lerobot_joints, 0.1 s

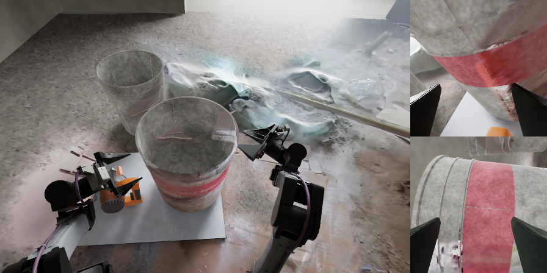R joints -19 115 63 71 -71 109, 451 -202 238, 59 80 10, 5 9 -99, 87. L joints 22 71 26 69 78 -1, 307 176 244, 54 -84 8, -76 -53 -39, 87. Camera -45 -58 849, 63 0 -77, 4 -100 3
{"right_j1.pos": -18.7, "right_j2.pos": 115.1, "right_j3.pos": 63.0, "right_j4.pos": 70.7, "right_j5.pos": -71.1, "right_j6.pos": 108.7, "right_grip.pos": 100, "left_j1.pos": 22.4, "left_j2.pos": 71.2, "left_j3.pos": 26.1, "left_j4.pos": 69.3, "left_j5.pos": 78.2, "left_j6.pos": -1.0, "left_grip.pos": 100}

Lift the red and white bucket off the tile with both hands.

{"right_j1.pos": -17.3, "right_j2.pos": 115.0, "right_j3.pos": 62.4, "right_j4.pos": 71.5, "right_j5.pos": -71.4, "right_j6.pos": 109.1, "right_grip.pos": 100, "left_j1.pos": 20.1, "left_j2.pos": 75.8, "left_j3.pos": 28.2, "left_j4.pos": 75.6, "left_j5.pos": 80.0, "left_j6.pos": -4.0, "left_grip.pos": 100}
